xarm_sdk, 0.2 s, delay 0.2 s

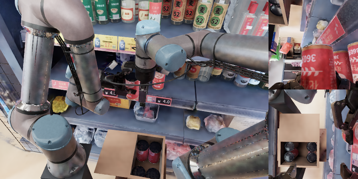R 208 -4 -167, -4 0 -100, 100 -9 -4, 87. L 328 45 -211, 9 -94 -34, 100 10 0, 66. Camera -328 -6 373, 74 6 -67, 8 -100 0
right.set_servo_cartesian([208.5, -4.0, -167.3, -177.8, 0.2, 85.1])
right.set_gripper_position(848)
left.set_servo_cartesian([327.7, 45.0, -211.2, -179.4, 70.3, 96.2])
left.set_gripper_position(644)

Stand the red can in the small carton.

right.set_servo_cartesian([225.7, -4.6, -134.8, -179.3, 0.2, 85.1])
right.set_gripper_position(846)
left.set_servo_cartesian([302.5, 30.7, -213.5, -179.6, 70.0, 93.9])
left.set_gripper_position(252)
